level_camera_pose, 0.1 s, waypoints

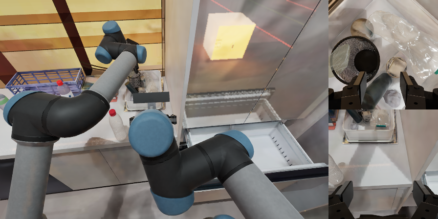R -36 435 343, -5 73 68, 100 0 7, 70. L -187 576 837, 21 95 22, 73 0 -68, 40. Camera 1094, 0 75 66, 100 0 0
R491609336495573568600500507070 L453644459521595522573500432040

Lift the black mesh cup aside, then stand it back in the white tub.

R491608336495573568600500507070 L453646462520595522573500432040
